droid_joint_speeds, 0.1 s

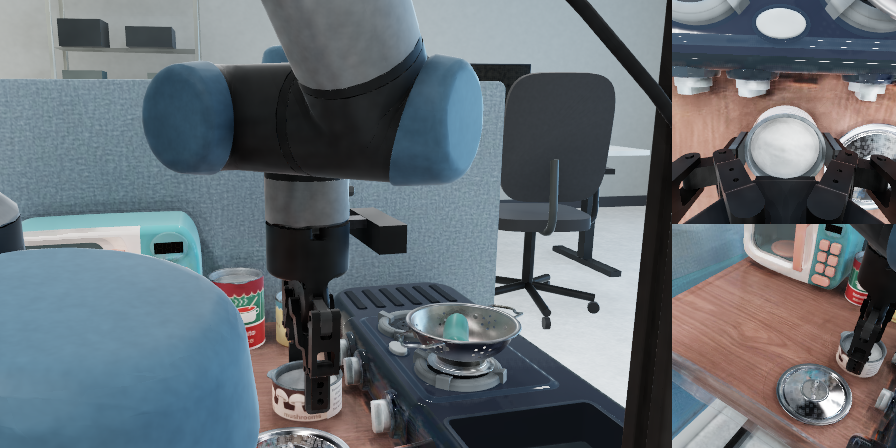R joints -223 -92 144 -142 -90 42, 329 -123 25, 0 0 -100, -100 -9 0, 63. Camera -211 -50 287, 96 -18 -20, -18 -98 0

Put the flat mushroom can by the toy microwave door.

[0.00, -0.17, -0.07, 0.24, 0.00, 0.00, 0.73]
